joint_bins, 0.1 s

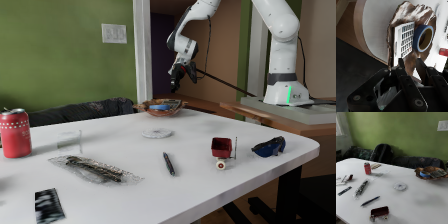R joints -39 32 -13 -117 61 109 -63, 443 -284 107, 42 65 -63, 32 54 77, 28. Camera 769 948 239, -23 -95 -20, -97 24 0

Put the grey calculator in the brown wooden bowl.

128 121 126 127 125 123 132 80
